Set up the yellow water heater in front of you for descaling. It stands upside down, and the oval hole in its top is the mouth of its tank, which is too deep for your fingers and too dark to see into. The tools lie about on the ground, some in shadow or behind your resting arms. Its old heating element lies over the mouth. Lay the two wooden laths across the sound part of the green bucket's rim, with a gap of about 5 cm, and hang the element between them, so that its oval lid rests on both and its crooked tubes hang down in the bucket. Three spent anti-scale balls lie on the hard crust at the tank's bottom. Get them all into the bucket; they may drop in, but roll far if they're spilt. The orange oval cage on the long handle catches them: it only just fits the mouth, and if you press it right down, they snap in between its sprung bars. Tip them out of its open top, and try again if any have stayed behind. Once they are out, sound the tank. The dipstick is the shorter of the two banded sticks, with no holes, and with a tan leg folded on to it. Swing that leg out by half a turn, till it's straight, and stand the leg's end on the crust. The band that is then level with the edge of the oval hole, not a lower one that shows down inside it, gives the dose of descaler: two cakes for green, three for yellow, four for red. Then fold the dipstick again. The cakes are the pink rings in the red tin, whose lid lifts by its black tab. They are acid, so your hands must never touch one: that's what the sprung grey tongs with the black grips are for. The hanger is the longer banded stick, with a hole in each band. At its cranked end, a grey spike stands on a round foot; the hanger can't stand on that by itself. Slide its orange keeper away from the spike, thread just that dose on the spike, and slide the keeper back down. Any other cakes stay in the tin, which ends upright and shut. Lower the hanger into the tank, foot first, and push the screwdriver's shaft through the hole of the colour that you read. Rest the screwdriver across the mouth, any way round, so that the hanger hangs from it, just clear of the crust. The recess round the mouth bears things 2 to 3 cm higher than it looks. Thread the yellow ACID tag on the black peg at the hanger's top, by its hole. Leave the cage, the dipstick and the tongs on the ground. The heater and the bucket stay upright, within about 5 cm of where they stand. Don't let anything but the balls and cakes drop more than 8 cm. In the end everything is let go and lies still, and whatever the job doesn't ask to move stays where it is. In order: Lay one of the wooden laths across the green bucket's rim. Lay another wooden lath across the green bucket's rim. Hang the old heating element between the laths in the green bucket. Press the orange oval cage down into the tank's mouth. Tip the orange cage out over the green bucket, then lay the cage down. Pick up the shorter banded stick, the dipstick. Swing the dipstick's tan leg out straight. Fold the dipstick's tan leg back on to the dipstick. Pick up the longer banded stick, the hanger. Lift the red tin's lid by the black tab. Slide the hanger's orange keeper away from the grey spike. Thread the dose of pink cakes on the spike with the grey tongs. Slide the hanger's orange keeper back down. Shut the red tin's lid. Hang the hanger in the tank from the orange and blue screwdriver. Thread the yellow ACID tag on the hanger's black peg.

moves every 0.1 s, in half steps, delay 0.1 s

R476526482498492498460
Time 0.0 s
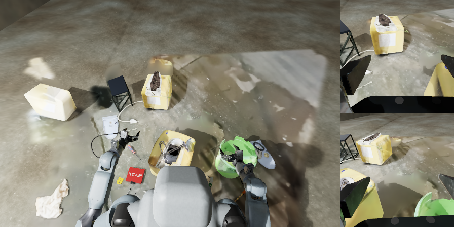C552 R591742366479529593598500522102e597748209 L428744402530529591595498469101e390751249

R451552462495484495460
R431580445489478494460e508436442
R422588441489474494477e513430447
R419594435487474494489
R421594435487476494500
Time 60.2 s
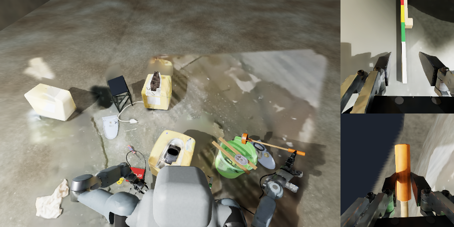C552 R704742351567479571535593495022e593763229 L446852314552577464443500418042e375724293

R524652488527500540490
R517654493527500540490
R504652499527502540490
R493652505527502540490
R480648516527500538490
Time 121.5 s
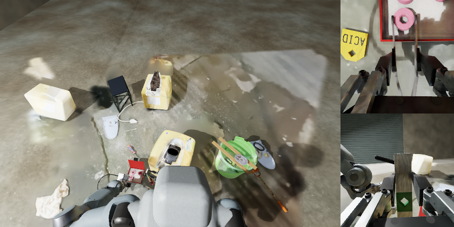C552 R454782333408481534535500594026e587771247 L402864334505595530599500484040e371726255

L500500500500500500494
L500500500500500500494
L500470500500500500504
L500440500
L521424492504506499500
L545422480506510499500
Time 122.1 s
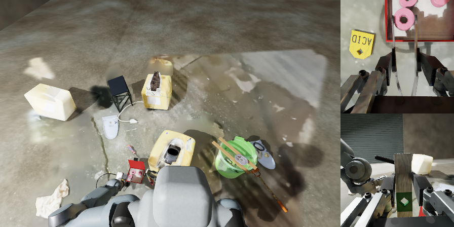C552 R454782333408481534535500594026e587771247 L401856335505595531599500484040e368719256

L572436459504510497500
L587448452505510495500
L596460446503510495500
L594464445502510498500
L596466446503510495500
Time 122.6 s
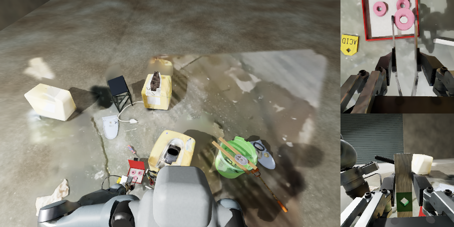C552 R454782333408481534535500594026e587771247 L418842326508593535597501476040e365706258

L596466444505510495500
L593468443506510497500
L597468440503512495500
L582474447501510496500
L567478456501508496500
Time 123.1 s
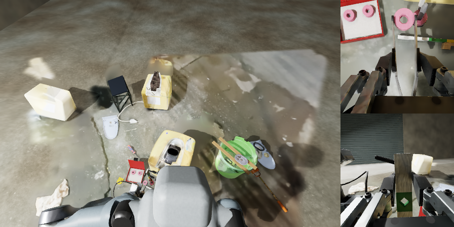C552 R454782333408481534535500594026e587771247 L439834314513591540594501467040e365708255

L540488473
L516496487e504506487
hold
hold
hold
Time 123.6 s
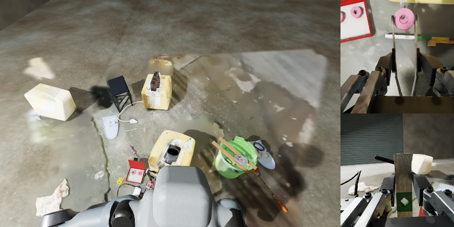C552 R454782333408481534535500594026e587771247 L446832310515591540594500465040e367711251

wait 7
L507502515
L511504530500498500500
L509502541
L507502539
L506502533
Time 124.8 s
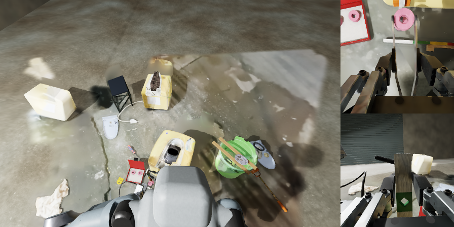C552 R454782333408481534535500594026e587771247 L449832314515591539594500465040e368715249

L508500531
L503500520
L500500510
L496512503
L496524503
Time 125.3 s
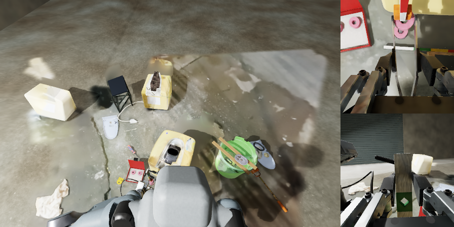C552 R454782333408481534535500594026e587771247 L450833318515591539594500465040e370720249

L498528500
L498528500
L498518500500498500514
L498508500500498500506e497500509
Le496496511
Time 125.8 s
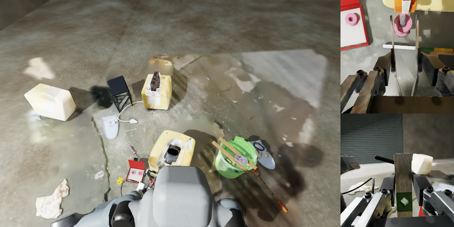C552 R454782333408481534535500594026e587771247 L450838318515591539594499466046e371723247

hold
hold
hold
L487496470
L475490439
L456506449494498501500
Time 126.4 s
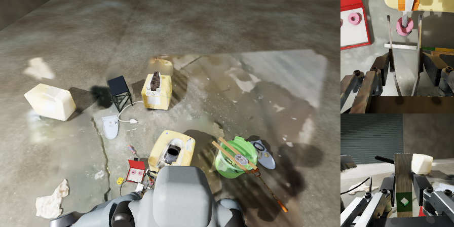C552 R454782333408481534535500594026e587771247 L448837316514590541594500467048e370721249

L444522482490492502500
L433532536492488503500
L437536566494490503500
L437536590497490505500
L441536592496488503500
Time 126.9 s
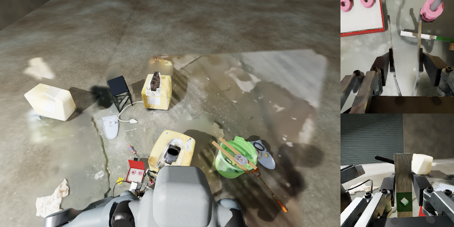C552 R454782333408481534535500594026e587771247 L433845321510593534597499474048e369718252

L448534595496488503500
L450534596496490503500
L461528588496490501500
L465524575496490503500
L483512544e505516530
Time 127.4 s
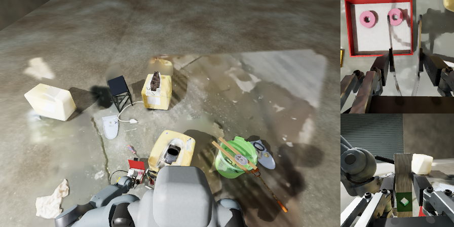C552 R454782333408481534535500594026e587771247 L423852340506595531598499482048e373729255

L495504515e495496519
hold
hold
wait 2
L498522500
L496544501
